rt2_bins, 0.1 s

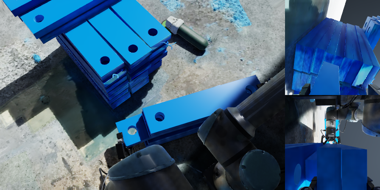R 208 -640 184, 28 96 -1, 1 1 100, 69. L 376 -68 148, 92 -38 -1, 12 27 95, 88. Camera 121 13 1100, 34 -24 -91, -57 -82 0

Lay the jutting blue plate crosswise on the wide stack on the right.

0 128 128 128 128 128 128 174 128 129 128 128 128 128 0
